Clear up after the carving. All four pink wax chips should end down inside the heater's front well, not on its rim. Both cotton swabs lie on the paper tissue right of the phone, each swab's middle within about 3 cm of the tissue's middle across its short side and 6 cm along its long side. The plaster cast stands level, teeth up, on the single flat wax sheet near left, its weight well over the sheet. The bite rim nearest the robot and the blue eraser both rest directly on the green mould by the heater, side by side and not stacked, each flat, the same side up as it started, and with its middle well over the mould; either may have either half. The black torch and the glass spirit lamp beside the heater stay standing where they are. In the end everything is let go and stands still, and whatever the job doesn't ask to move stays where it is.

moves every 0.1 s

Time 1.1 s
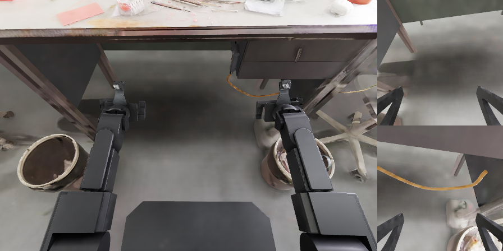C560 R571630347511553584599485497099e576607230 L435629349493551586599514500099e426608231

R493497493497494496460 L501498492497506504486
R484496487493488493460 L502496484495511508486
R481492481492485490460 L497491479495514512493
R484492479491485489460 L492489477494515513500
R482492479491484489469 L494489478494515513500
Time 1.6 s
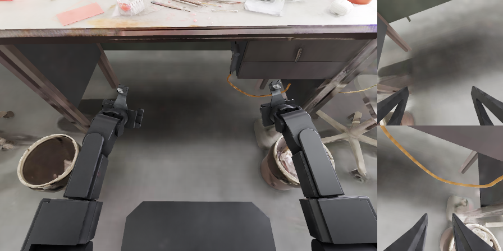C560 R564628342502562578596476516033e581606228 L437629342501560580595523481085e419606228

R481491480492483489485 L497488479495515512500
R481492479492483489500 L498490478495516512500
R481493479492484489500 L496491477494516512500
R480492479491484490500 L496491477494515512500
R479490481491483491500 L497490478494515512500
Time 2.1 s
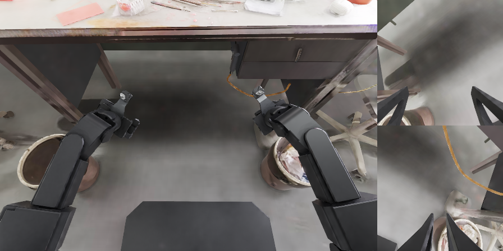C560 R553626330493576564579465550017e589602230 L438625331510571570580536452085e404599225

R481488484493483490500 L499491477494516511500
R481485487494484490500 L497491478494516512500
R480486485493484490500 L497492477494515512500
R480487485493484490500 L498491478494515512500
R481486485493484490500 L499490478494516512500
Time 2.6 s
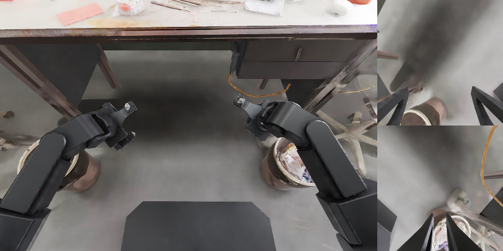C560 R543622321491587549556464574017e594598237 L439623319513582556557540429085e393591226

R482487485493483490500 L498489479495516512500
R482487485493483490500 L497488481495516511500
R483489486493484490500e513481534 L498489481494516511500
R481489486493484490500e535452558 L497489481494515512500
R486489485493483487500 L497489481495516512500
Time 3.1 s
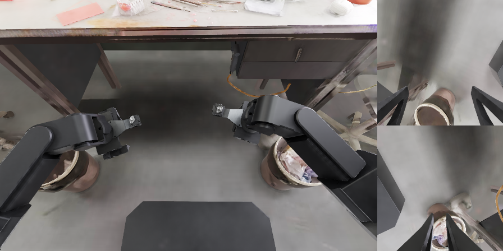C560 R531618312492594532529471591017e599589254 L441620309512590542529538412085e385583230

R494489487494482485500 L498490480495516511500
R489492485494484489500e508442559 L496491480494515511500
R494497489497490493500 L496492488497510508500
R502499496499496496500 L496493490498508507500e485477513
R505502497e504483509 L495494487496509508500e484475515
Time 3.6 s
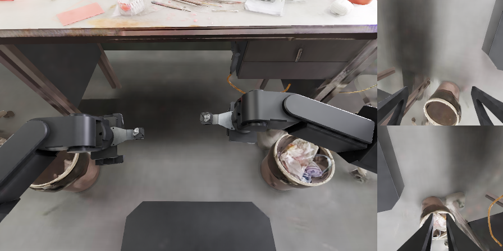C560 R526614308498596526509474596017e604569275 L442618302508594534510533406085e381577235

R505501498e505478513 L494493486496510509500
R508498502501499497500 L495494493499506505500
R506497501 L497497492498506504500e489480509
R503500499e502481511 L494497491497506505500e487476512
R503501498e502477514 L492495491498507506500
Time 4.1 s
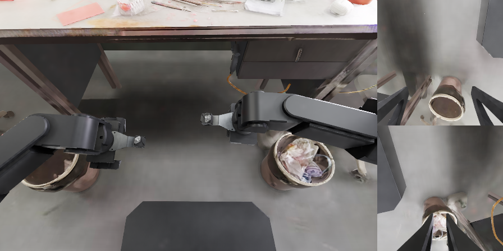C560 R527616307499597525510475596017e605563279 L442617297503596528494528404085e376570242

R505499501 L494495491498506505500
R500498501 L496496490497506505500e491480511
Re498483511 L494496495499504504500e490477512
Re498483511 L490496497500502503500
R503498502 L492498497
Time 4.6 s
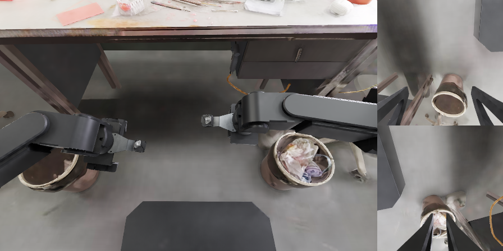C560 R527615307499597525508475596017e605557283 L442615295501597525488525404085e375565246

L493499496
L493500497
L493500497
L495499498
L497499498
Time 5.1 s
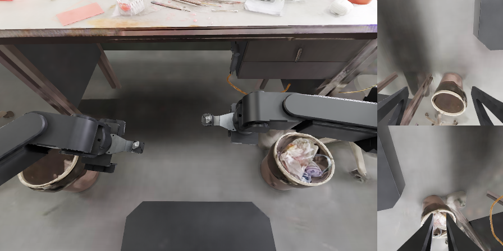C560 R527615307499597525509475596017e605556283 L441615295500597525487525404085e374563246

L498500499
hold
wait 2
R500493500e500492500 L499493500e500493501
R500486500e500485500 L499486500e500486501
R500480501e500480499 L501480501e501480500
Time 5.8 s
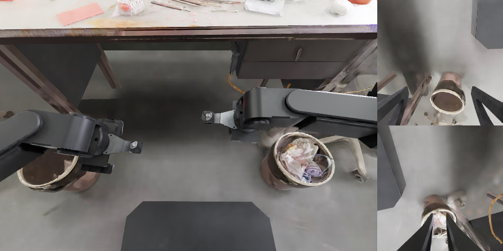C560 R527612308499597525510475596017e606554284 L440613294500597525487525404085e373561246

R500480501e499480497 L501478503e503478499
R500476497e499475496 L502473499e504473498
R500468498e498467498 L505464502e504467501
R500465499e499463497 L503460505e504463500
R500461501e499460497 L502460503e504460499
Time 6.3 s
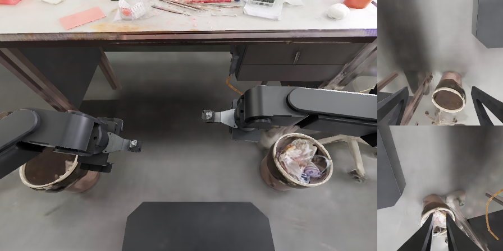C560 R530609308498597525509475596017e609550286 L444610294500597525488524404085e376558246

R500461500e498460495 L501460502e504457496
R500462499e498460494 L500460502e505457495
R499462499e497459493 L501460502e507456493
R500463500e497458491 L501461501e507455492
R500470500e497464490 L501467501e508461491
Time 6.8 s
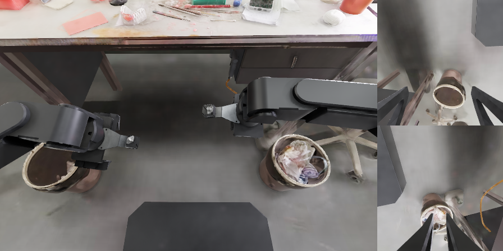C559 R529607311498597525510475596017e608550290 L443608297500597525487525404085e373558252

R500469500e497464488 L501467502e510460489
R500474499e497469488 L501472502e510465489
R500470499e497465488 L501468501e510461488
R500474499e497468488 L501471501e510464488
R500477499e497471488 L501475501e510467488
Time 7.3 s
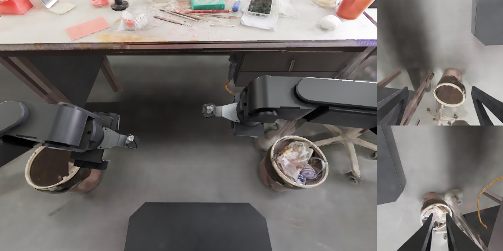C559 R532603311498597525509475596017e611545291 L445604297500597525488525404085e376553251

R500473499e497468487 L500471502e510464488
R501476500e497470488 L500474502e510466489
R500472500e497466488 L501470502e510462489
R500475499e497469488 L501472502e510465489
R500472499e497466487 L500469502e510461488
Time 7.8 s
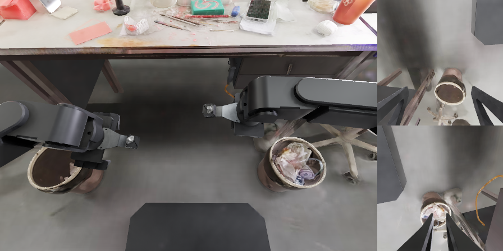C559 R534604310499597525509475596017e613546289 L448605296500597525487525404085e378554251

R500474500e497469487 L500472502e510465488
R500477500e497472487 L500475502e510468488
R500473500e497468487 L500471502e510464488
R500476499e497470488 L501473502e510467489
R500473499e497466488 L501469503e510462489
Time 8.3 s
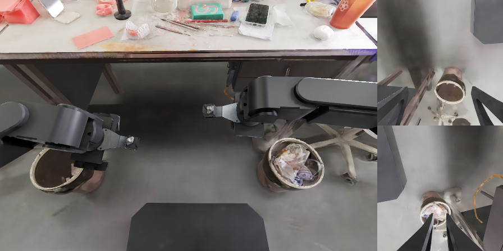C560 R533604309499597525509475596017e612547289 L446606295500597525487524404085e377555250

R500475499e497469488 L501472503e510465489
R500471500e497466487 L501468503e510462489
R500474500e497469487 L500472502e510465488
R500477500e497472487 L501475502e510468488
R500473500e497468487 L500471502e510464488
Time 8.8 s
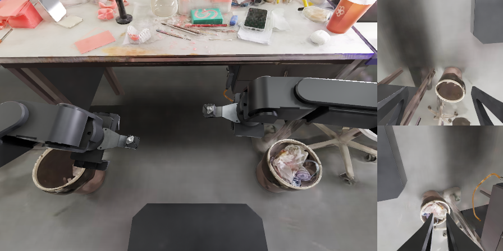C559 R534602312499597525509475596017e613545291 L447603298500597525487524404085e378553252

R500476499e497470488 L501474502e510467489
R500472500e497466488 L501469503e510462489
R500475500e497469487 L501472502e510465489
R500471500e497466487 L501468503e510462489
R500474500e497469487 L501471502e510465488
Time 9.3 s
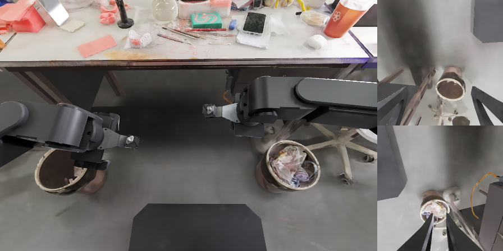C560 R534604309499597525510475596017e613547288 L447605296500597525486524404085e378555251

R500477500e497472487 L501475502e510468488
R500473500e497468487 L501471502e510464488
R500476500e497470488 L501474502e510467489
R500472500e497466488 L501469503e510463489
R500475500e497469488 L501472503e510465489
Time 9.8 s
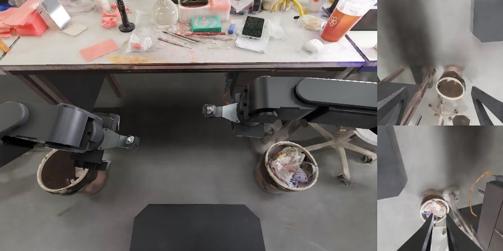C559 R538602311498597525508475596017e617544292 L451603297500597525488524404085e382552251

R500471500e497466487 L501468502e510462489
R500474500e497469487 L501471503e510465488
R500477500e497472487 L501475503e510468488
R500473500e497468487 L501471503e510464488
R500476500e497470488 L501474502e510467489
